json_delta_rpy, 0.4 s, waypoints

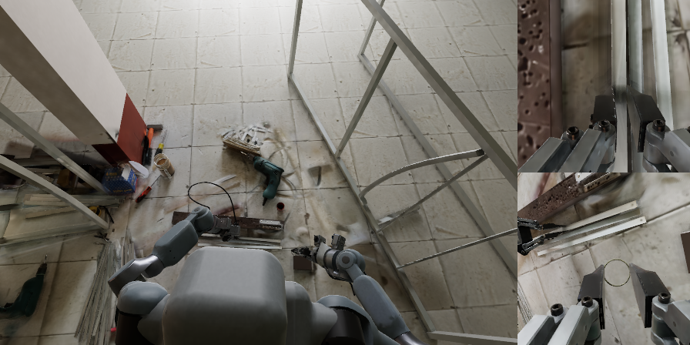R 268 -181 179, 25 56 -79, -18 -78 -61, 23. L 354 80 17, -2 -45 -89, -100 3 0, 11. Camera 22 -42 1428, 44 3 -90, 5 -100 0

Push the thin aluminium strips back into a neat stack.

{"right": {"position": {"x": 0.7, "y": -0.1, "z": 0.2}, "grip": 0.20}, "left": {"position": {"x": -15.9, "y": 1.3, "z": 1.5}, "rotation": {"roll": 0.0, "pitch": -0.5, "yaw": 0.1}, "grip": 0.00}}
